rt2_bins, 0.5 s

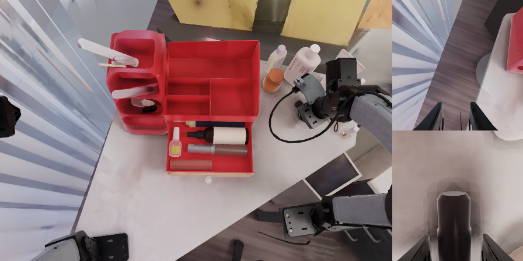R 293 -337 23, 24 3 -97, 43 -90 8, 43. L 283 346 302, 46 -1 -89, -3 -100 0, 24. Camera 57 23 798, 28 -4 -96, -14 -99 0

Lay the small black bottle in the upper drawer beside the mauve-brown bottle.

0 128 128 128 128 128 129 157 128 128 128 128 128 128 195
